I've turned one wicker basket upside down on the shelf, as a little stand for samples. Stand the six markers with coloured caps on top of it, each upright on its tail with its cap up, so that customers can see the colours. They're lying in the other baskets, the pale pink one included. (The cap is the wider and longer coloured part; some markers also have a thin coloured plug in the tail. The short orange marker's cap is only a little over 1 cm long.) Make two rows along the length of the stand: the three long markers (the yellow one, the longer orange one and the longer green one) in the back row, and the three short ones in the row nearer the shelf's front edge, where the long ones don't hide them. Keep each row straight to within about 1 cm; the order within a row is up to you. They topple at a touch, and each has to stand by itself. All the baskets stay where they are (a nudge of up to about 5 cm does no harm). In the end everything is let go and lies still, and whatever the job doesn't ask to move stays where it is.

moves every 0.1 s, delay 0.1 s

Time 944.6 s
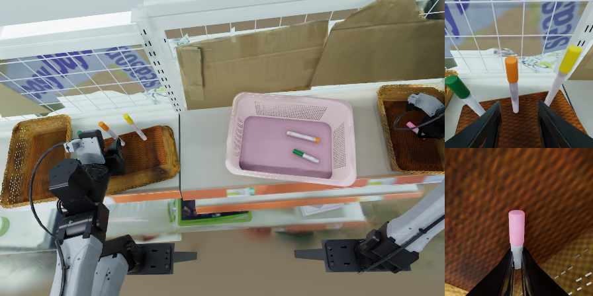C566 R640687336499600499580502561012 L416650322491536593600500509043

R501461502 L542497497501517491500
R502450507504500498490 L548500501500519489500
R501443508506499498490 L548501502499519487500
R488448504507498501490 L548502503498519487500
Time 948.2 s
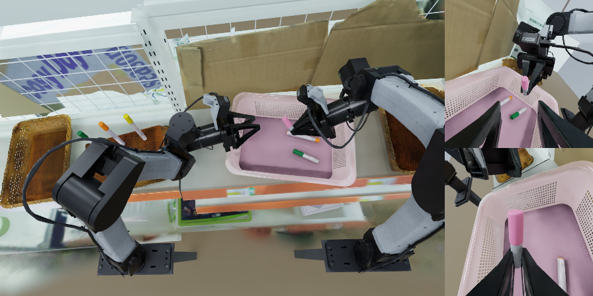C566 R537659329418556489513537592012 L513650332596500527524451416043

R480490503498498510490
R481489505499498509490
R480488505500498509490
R481487505500498509490
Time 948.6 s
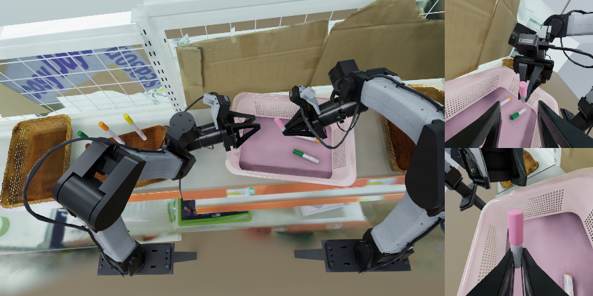C566 R532660329416552486509539592012 L514650333596500527524451416043

R484486506500499508490
R484487506500499508490
R484486507501499508490
R484486506501498508490
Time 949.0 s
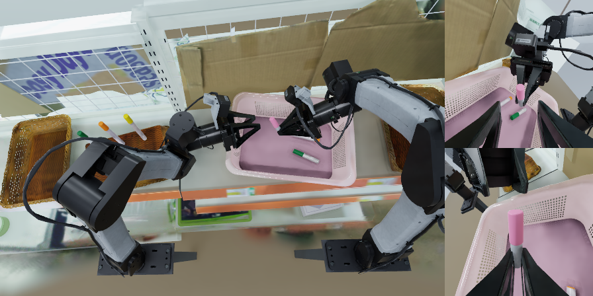C566 R529660329414549485506539592012 L514650333596500527524451416043

R487486505500499507490
R489486505500499506490
R491486505500499506490
R492486505501499505490
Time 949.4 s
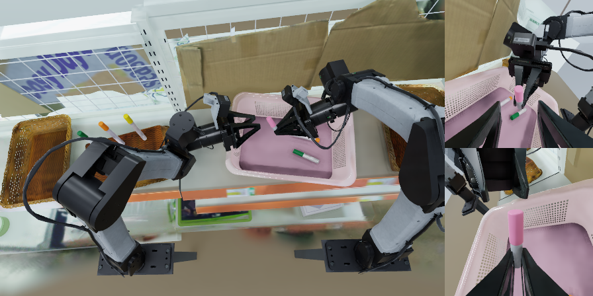C566 R527660330413547484505539592012 L514650333596500527524451416043

R492487504501499505490
R493487504501499505490
R494489502500500504490
R496493501
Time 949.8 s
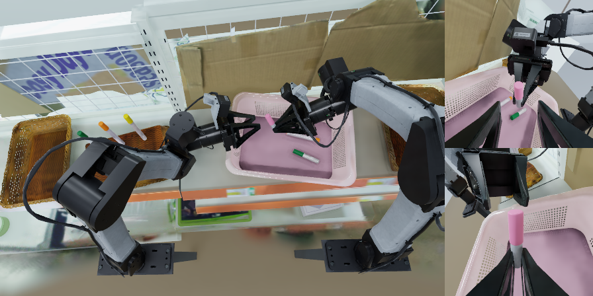C566 R526658331412545484503539592012 L514650333596500527524451416043

R498497500
R499498501
hold
hold
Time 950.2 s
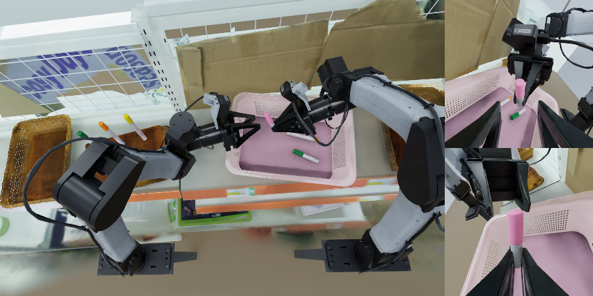C566 R525657331411543484503540592012 L514650333596500527524451416043

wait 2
L508499502
L517498504499500500500
L522497505
L522497506499499500500
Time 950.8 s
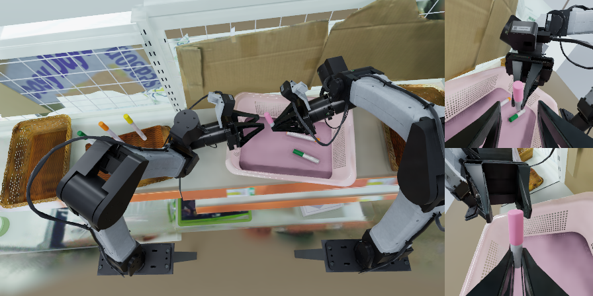C566 R525657331411543484503540592012 L518650333597501524521451416043

L516498508
L512499507
L505499506499497500492
L502500504499497500492
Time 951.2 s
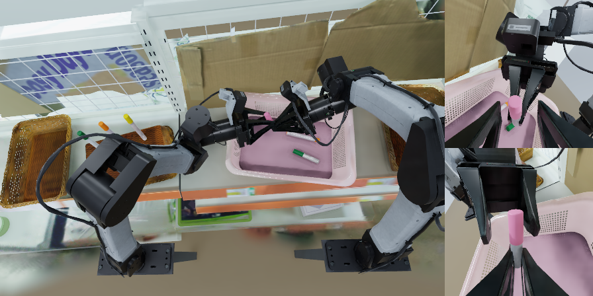C566 R525657331411543484503540592012 L523650334597501524521450416041

L500499504499498499492
L500499504
L500499503500498499494
L500498503
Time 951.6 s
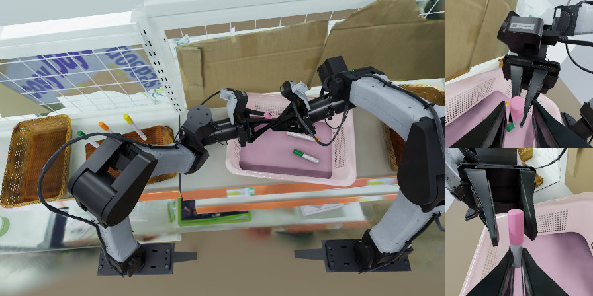C566 R525657331411543484503540592012 L523650334597501525522449417031

L500498502500498499494
L500499501500499500495
L500499501500500500479
L500499500500500500481
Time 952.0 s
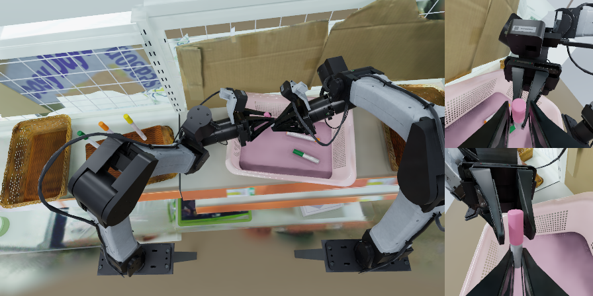C566 R525657331411543484503540592012 L523650335596501526523449417019

L500499500500500500494
L500499500500500500494
R501500500501500500523 L500499500500500500494
R500500499501499500523
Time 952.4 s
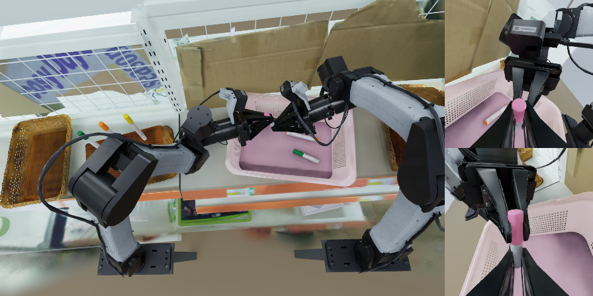C566 R525657331411543484503540592015 L523650335596501526523449417013

R500500499500499500516
hold
hold
hold
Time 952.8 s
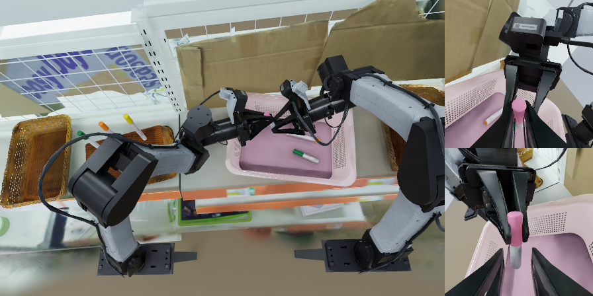C566 R525656331411543485503539592033 L523650335596501526523449417012

R506499500 L494500499
R511496501 L488500497500499501490
R522494506502501498500 L475500495500494503490
R531494510503502495500 L463500492500490505490
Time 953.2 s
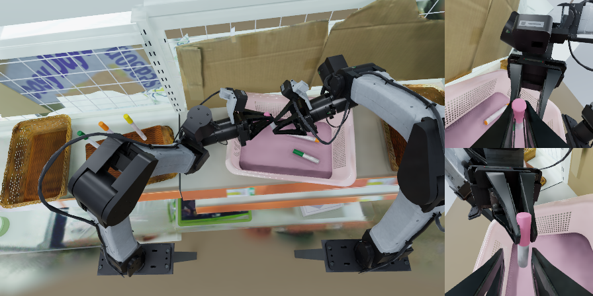C566 R526654330412544482501540591033 L523650334596502526524449417012

R531501514506503488500 L453497494501483506490
R524509514508503482500 L450496498502478508490
R518515510507503478500 L450499500502475510490
R516514509506505476500 L450500502502473511490
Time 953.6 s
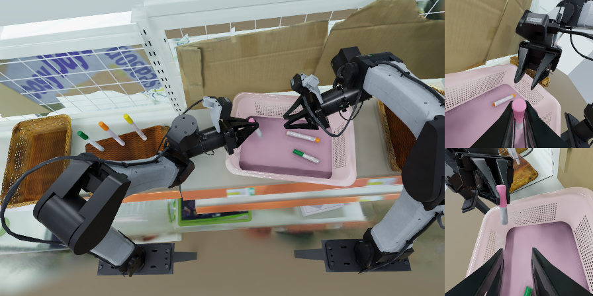C566 R533654333417554486507535593033 L512649330591510539538448424012

R516509511507506475500 L448501503503472511490
R514507510507507474500 L448502503503472511490
R514507510507507474500 L448503501503472512490
R515508510506508473500 L448505500502472512490
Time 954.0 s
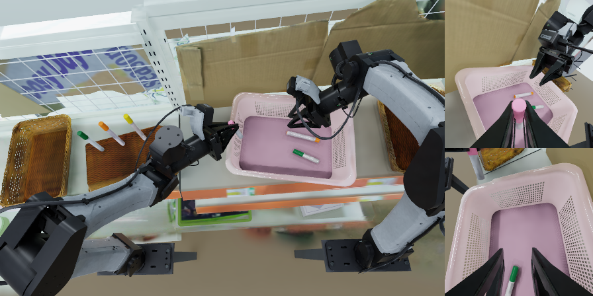C566 R537658336432573493516524596033 L498648329577519561562453437012

R516508511507508473500 L448505500502472512490
R516508512508508473500 L449506498501473512490
R516514512508508476500 L449507497501473513490
R516519512508508478500 L449507497501473513490
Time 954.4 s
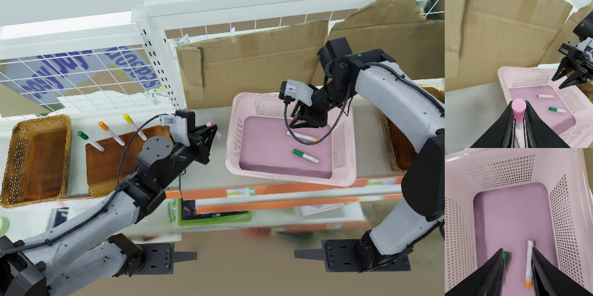C566 R539662338453588501524512596033 L484647328555527579581460457012

R515524507505508484500 L448508497501473513490
R513530499500507489500 L447509497500472513490
R510527495498505493500 L447509496499472513490
R507523495498504495500 L447508495500472512490
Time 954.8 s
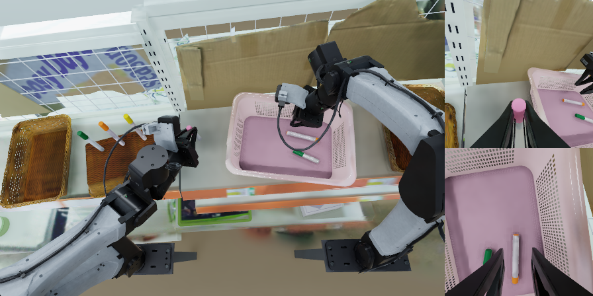C566 R542668342466593510528500596033 L470647326530534589594471480012

R505518495497503497500 L447503496501472511490
R504514494497503498500 L448501496501472510490
R504512494497503498500 L448500496501472510490
R504512494497503498500 L450495496502472509490
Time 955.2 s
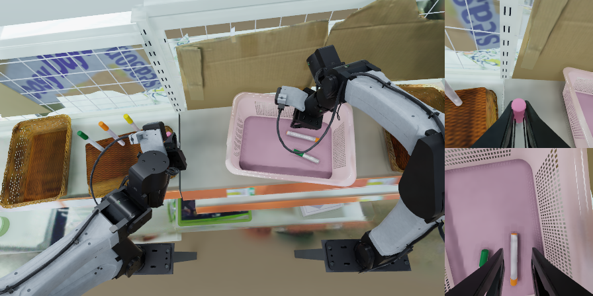C566 R542670342467594511528499596033 L456649324501539592599485505012

R504511494497503498500 L451491496503472509490
R503510495497503499500 L451488496504472508490
R502507496497503499500 L455495496504474507490
R502505498 L461502497504477506490
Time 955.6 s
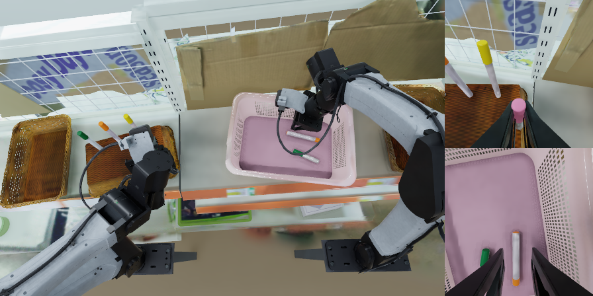C566 R543672341469594510530500595033 L443650321475540588596497529012

R501504499 L467507498503481506490
R501503499 L475512497502487504490
R500502500 L482515497502491503490
R500502500 L485520495500494503490
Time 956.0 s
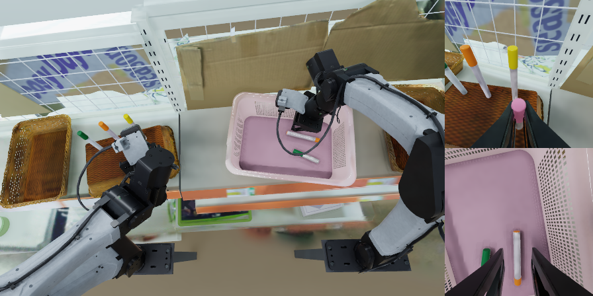C566 R543673341469595509531501595033 L437649322460534585590497543012

L486524494498495504490
L487521495498495504490
L488520495498496504490
L488520495498496503490
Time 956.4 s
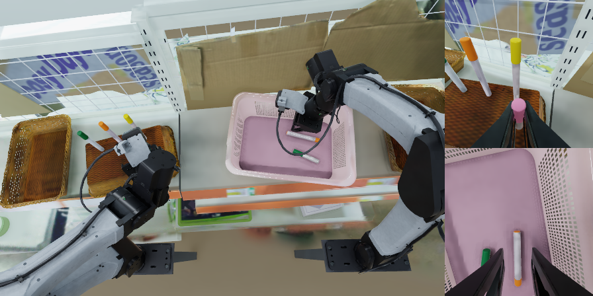C566 R543673340469595509531501595033 L436653322459534585590498544012

L488521494497496503490
L488519494497496503490
L488516494498497503490
L488513495498497503490
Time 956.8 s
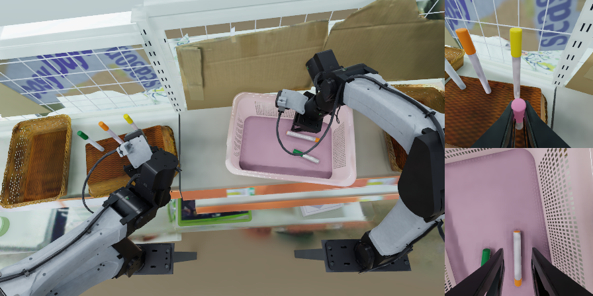C566 R543673340469595509531501595033 L436655322458534584589498545012

L488512494498497503490
L488511495498497503490
L489511494498497503490
L491508496498498503490
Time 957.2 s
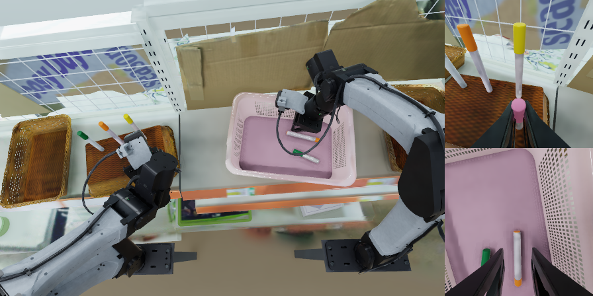C566 R543673340469595509531501595033 L435657321457535583589499546012

L495504498
L497502499
hold
hold
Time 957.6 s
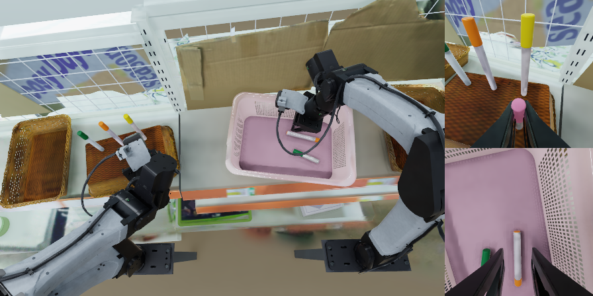C566 R543673340469595509531501595033 L433658320456535582588501547012

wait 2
R500509500 L500505499501500500490
R500518500 L500509499
R501527497 L500514498501500500490
R502532495 L501515498
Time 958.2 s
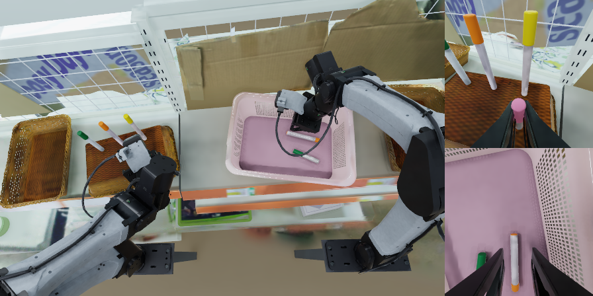C566 R543676342469594511531500595033 L433659320455533583588499548012

R502529495 L501513498
R501526496 L502510499
R501520496 L502506500
R501515497 L502504500
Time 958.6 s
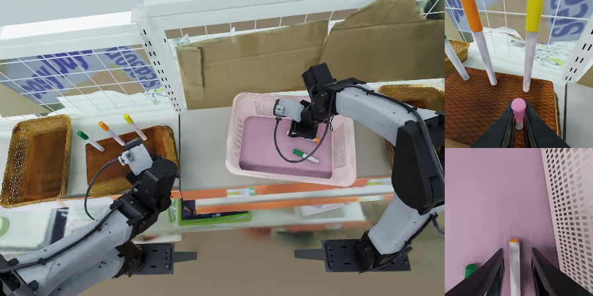C566 R543685341469595510531500595033 L432663320455533583588499548012

R501509496499500500496 L503502500
R501505497 L503502500
R501503497 L503502500
R501502498 L503502500
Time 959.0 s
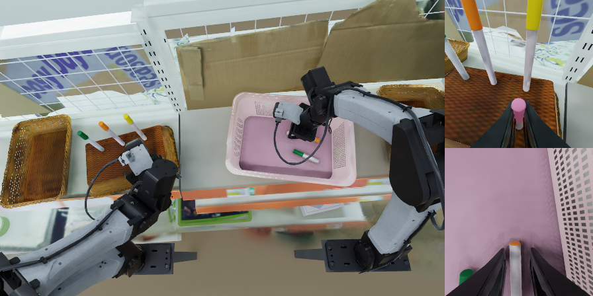C566 R543687341469595509531501595030 L432663320455533583588499548012

R501502498 L503502500499501500532
R501502498 L503502500499501500532
R501502499500500500493 L502501500499501500521
R500501499500500500493
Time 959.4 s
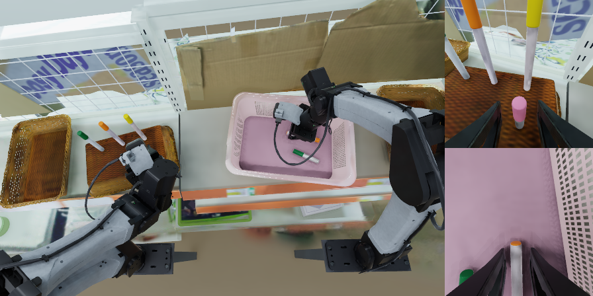C566 R543688340469595509531501595028 L432664320454533582587500548043

R500501499500500500479 L505497495
R501501499500500500482 L507495490
R501501499500500500494 L512488482504500497500
R501501499500500500495 L515480478507498495500
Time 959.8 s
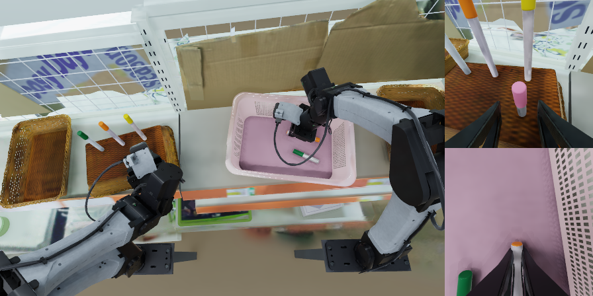C566 R543688341469595510531501595011 L433667316455537581589508545043

R500495499500500500495 L518470480511501495500
R500489498 L519462485516504494500
R501476499 L515460493517508498500
R500464501 L512460499515512503500
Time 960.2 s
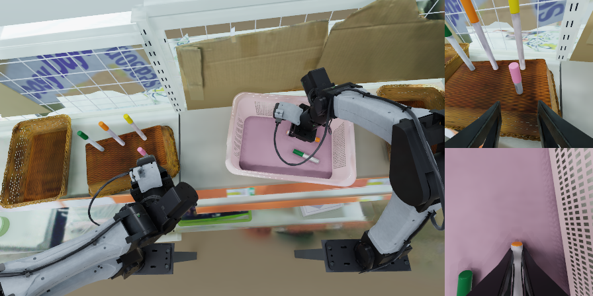C566 R544688340469595508531502595011 L439662308461534586592510538043

R497451507503501501490 L507464500511514511500
R494440515506502503490 L503474497506516523500
R490443513502506505490 L506476498504517528500
R485451508497511507490 L509477498503518530500
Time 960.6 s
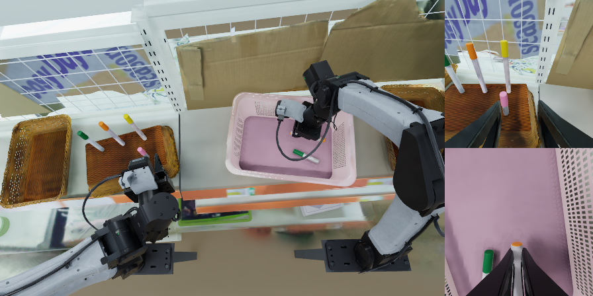C566 R544679337471596502532508594011 L443648309475517595597501525043

R480462502492515508490 L513478498502520530500
R475468499489517509490 L516478498503522528500
R470473496487517510490 L519479499504523526500
R468477494486518510490 L521479499505523524500
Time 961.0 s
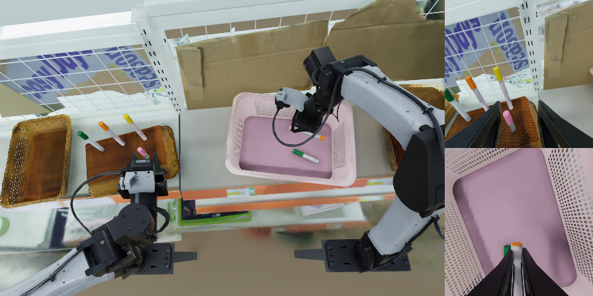C566 R541669335467594496544519588011 L446639308489508599597522509043

R466477492485518510490 L523479499505523523500
R464475491484519510490 L524477499506523521500
R462474492484519510490 L525474498507524519500
R461474491483519510490 L525468497509524516500
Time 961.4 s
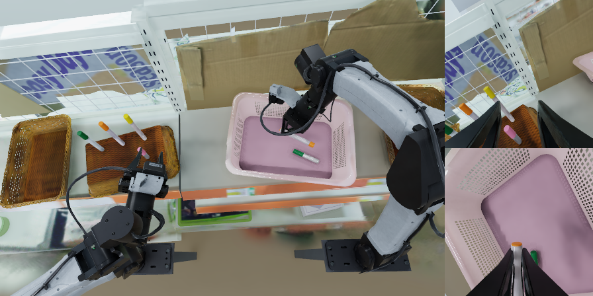C566 R533665331460591486557537574011 L450636308508506600589544490043

R460474491483519510490 L526468496510525514500
R459473492483519510490 L527470495510526514500
R458472493482519510490 L528475493510526514496
R457472493481519510490 L530476492510527514500
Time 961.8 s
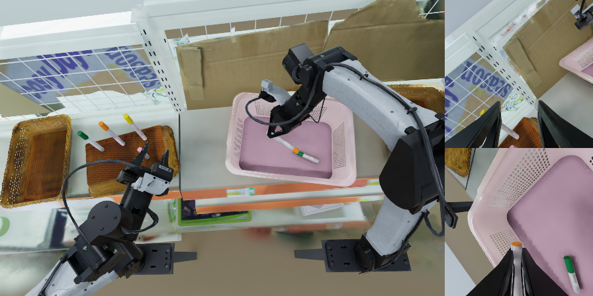C566 R522660327451585479566552555011 L456632309527504596577559476043

R456473494481519510490 L530482491510527514500
R455473494480519509490 L530486491510527514500
R454473497480519509490 L531493491510527514500
R453473500481519510490 L532496490511527514500
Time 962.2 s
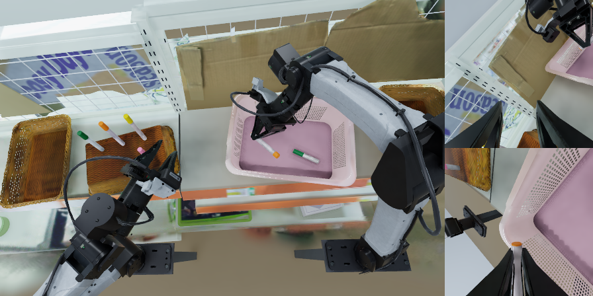C566 R510655323442577473570564531011 L462631308546505588560572464040

R453473502481519510490 L533503492510526514500
R454473502480519509490 L534511495509525514500
R467478501484513507490 L524511496506518511500
R470480502484512506490 L520512499504513508500
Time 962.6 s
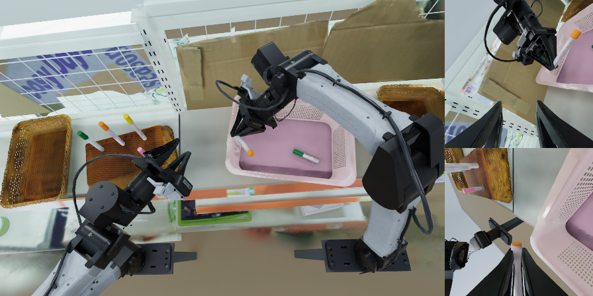C566 R497651323432568472569572507011 L471632309564506576541582459040

R471481505487511506490 L516506502504508504500
R470480506488510507490 L515507505502506503500
R478482502491507505490 L510507502500504502500
R480483503492506505490 L508503500500504501500
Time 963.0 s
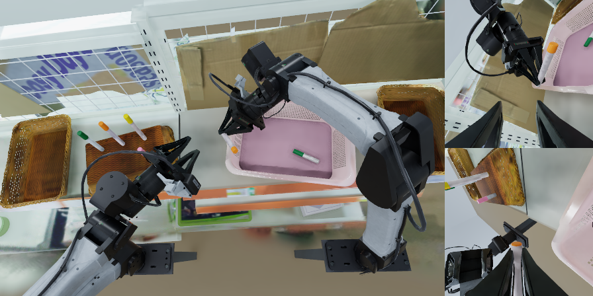C566 R490649324427562472566574489011 L476635311568508573534585459040

R481484504494505505490 L508499499501504500500
R481484504495504505490 L508498500501504500500
R483485503495503504490 L508497500502503500500
R484485503497503504490 L507495499502503499500
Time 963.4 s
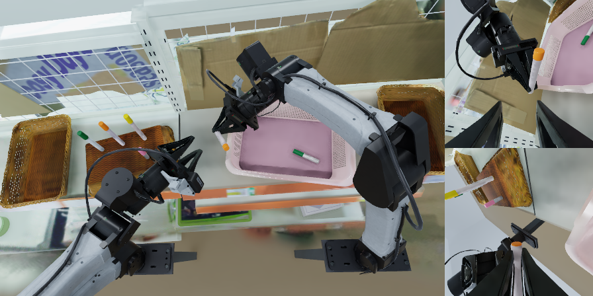C566 R486648325424559472564574480011 L477637312569510572532585457040

R484485504498503504490 L506494498502503499500
R485485503497502504490 L504493499502502499500
R485486503497502504490 L503493498502502498500
R487486503499501504490 L503492498502502498500
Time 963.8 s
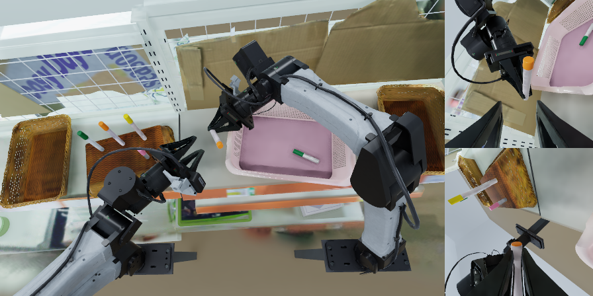C566 R483647326422557473563574475011 L478637312570510571531585457040

R490487501500500504490 L503493498502502499500
R491486501501500504490 L503494498
R492487501501499504490 L503494499
R493488500501499503490 L502494499
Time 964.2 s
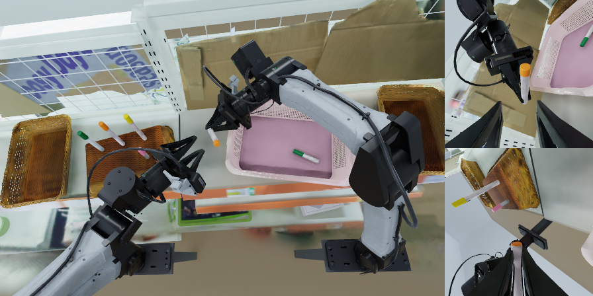C566 R482647327421556474562573472011 L478637312570509571531585458040

R493488499501498503490 L501495500
R494490499501499503490 L501495500
R497493499 L501495501
R499497500 L500495501
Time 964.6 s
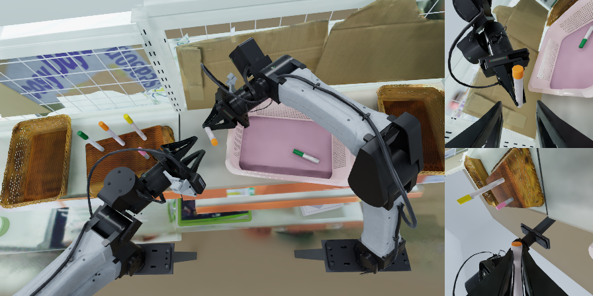C566 R481645327420554473560575473011 L479637312571509570531585457040

R500498501 L500496501
R500498501 L500498501
R500498501
R500498501
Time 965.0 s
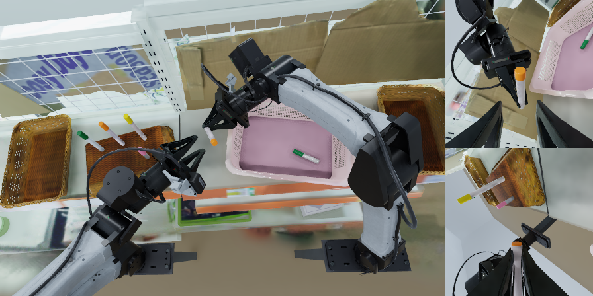C566 R481644326420554473560575473011 L479636312571508570531585458040

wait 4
L506501506500500499500
L513503511499501498500
L518508515497501499500
L519510515495501499500
L514506512496500498500
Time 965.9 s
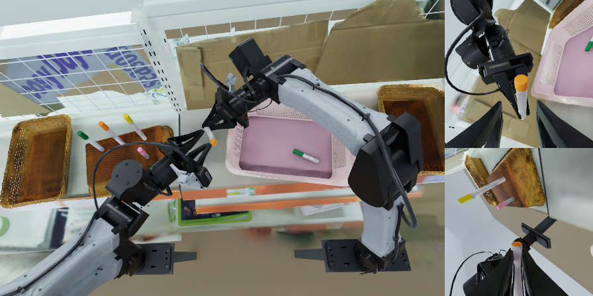C566 R480644327420554473560575473011 L483637316572507568531585458040

L510502509497499498500
L505501505498498498500
L501502503498498499500
L499502502498498499492
